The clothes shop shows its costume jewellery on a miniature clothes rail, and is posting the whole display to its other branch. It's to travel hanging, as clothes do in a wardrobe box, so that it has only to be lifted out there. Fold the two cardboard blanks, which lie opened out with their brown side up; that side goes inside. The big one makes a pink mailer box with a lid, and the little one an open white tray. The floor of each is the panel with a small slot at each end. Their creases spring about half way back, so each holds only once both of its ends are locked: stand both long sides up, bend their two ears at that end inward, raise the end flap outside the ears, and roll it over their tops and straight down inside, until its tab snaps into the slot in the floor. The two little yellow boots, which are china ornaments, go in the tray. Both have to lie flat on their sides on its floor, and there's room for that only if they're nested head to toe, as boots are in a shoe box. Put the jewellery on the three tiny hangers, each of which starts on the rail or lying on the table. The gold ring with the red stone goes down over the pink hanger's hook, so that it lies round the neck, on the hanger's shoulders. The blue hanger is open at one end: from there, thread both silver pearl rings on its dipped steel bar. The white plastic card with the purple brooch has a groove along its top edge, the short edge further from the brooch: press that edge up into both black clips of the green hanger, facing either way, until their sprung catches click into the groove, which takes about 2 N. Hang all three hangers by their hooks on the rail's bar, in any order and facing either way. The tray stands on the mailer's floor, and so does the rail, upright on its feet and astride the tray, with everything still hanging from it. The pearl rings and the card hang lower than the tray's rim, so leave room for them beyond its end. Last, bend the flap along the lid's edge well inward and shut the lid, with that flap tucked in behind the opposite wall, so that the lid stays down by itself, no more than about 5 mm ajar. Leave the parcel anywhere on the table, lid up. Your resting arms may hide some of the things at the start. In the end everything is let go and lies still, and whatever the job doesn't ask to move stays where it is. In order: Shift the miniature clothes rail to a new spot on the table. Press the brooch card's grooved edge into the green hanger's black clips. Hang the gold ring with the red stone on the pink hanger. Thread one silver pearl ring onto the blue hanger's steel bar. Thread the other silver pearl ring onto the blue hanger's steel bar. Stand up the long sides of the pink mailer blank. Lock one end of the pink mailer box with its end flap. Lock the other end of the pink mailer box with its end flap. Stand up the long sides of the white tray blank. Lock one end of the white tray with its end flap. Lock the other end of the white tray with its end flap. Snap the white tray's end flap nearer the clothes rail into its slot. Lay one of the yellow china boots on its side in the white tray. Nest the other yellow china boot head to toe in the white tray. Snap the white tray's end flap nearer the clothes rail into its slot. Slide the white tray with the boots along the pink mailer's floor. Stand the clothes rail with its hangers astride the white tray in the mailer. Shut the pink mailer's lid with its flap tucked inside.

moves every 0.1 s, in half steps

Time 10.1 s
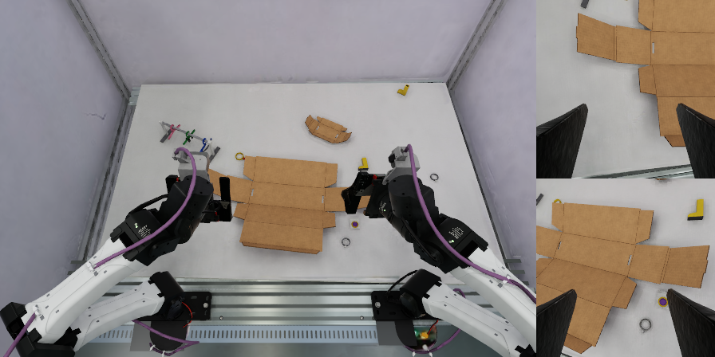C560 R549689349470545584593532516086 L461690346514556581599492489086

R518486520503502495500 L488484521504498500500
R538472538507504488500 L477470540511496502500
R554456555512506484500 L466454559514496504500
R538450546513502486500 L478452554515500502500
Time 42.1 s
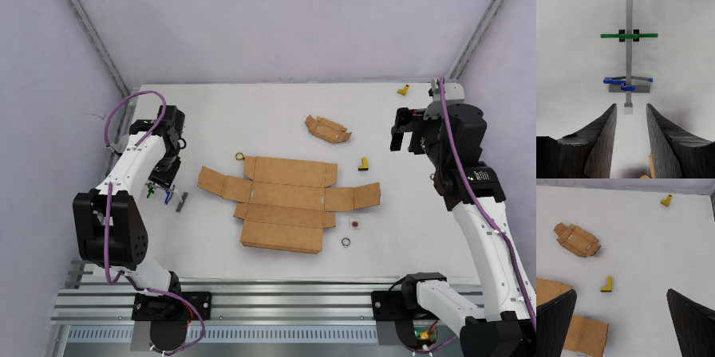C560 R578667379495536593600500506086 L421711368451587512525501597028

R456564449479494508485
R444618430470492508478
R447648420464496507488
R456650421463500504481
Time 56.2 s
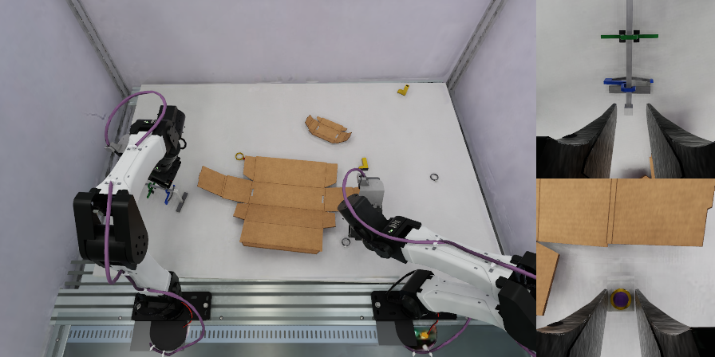C560 R555730346502572569600499498025 L421712368451586511525501597028

R492492514507502504490
R496496507
hold
R501504498
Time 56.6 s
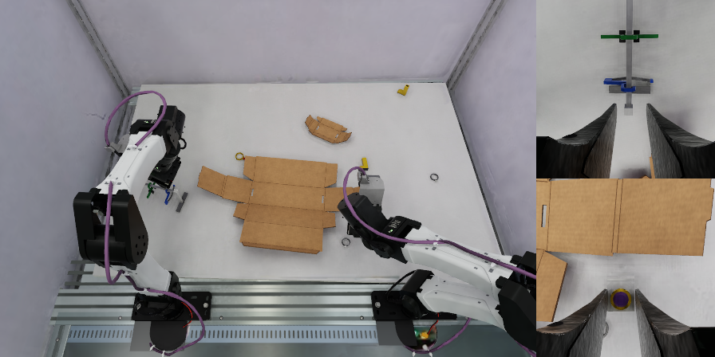C560 R554729347502570572600501497025 L421712368451586511525501597028

R501504498
R501504498
R499504497
R499504497
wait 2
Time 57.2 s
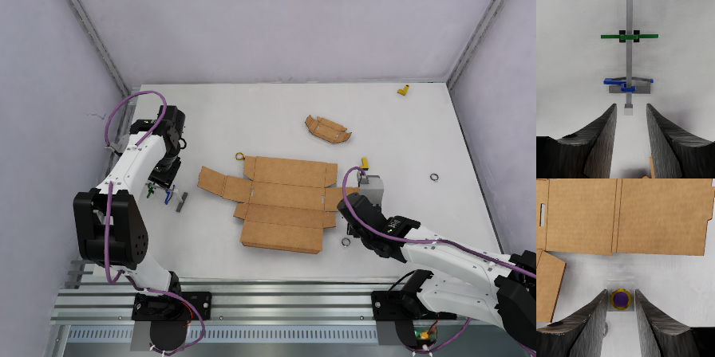C560 R554729347502570571600500497025 L421712368451586511525501597028

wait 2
L493478500497500494500
L485456503494500487500
L463464508483502462500
L442490508472502442500
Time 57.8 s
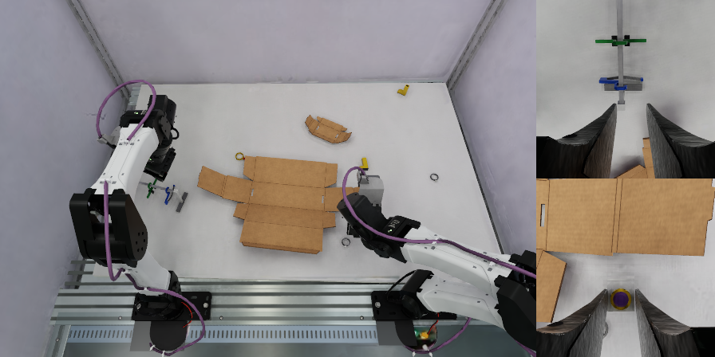C560 R554729347502570571600500497025 L417706372457589511524500597028

L429522503468506421500
L437538498473512408500
L477524496486516425500
L509506496498516448500
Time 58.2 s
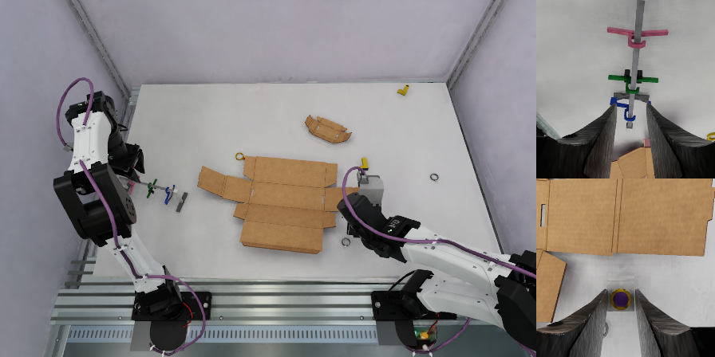C560 R554729347502570571600500497025 L402711372488599497521505598028

L534492497504514470500
L537486501504512481500
L525488501504506489500
L519488499503504490500
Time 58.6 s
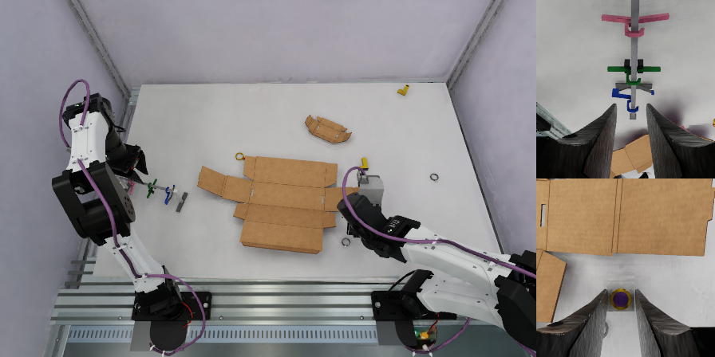C560 R554729347502570571600500497025 L405711372495600497526504596028

L513488501504502493500
L509490501
L503490502
L499492502
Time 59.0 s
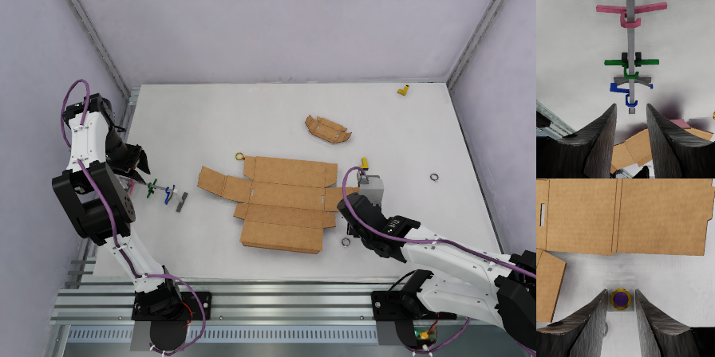C560 R554729347502570571600500497025 L407711372499600498527502596028

L499492502
L497494501
hold
hold
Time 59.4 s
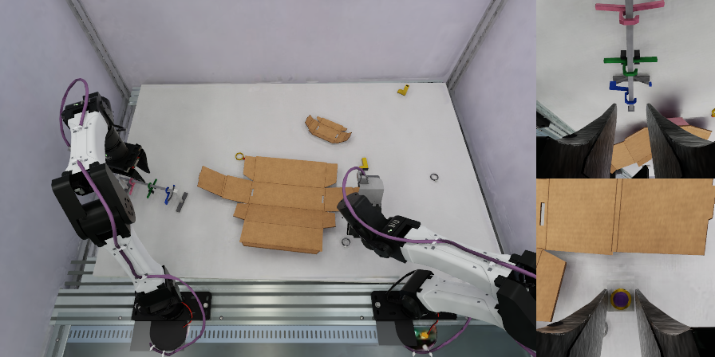C560 R554729347502570571600500497025 L407710372499600499527501596028

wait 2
L500518500
L498534499
L499536497
L500544496
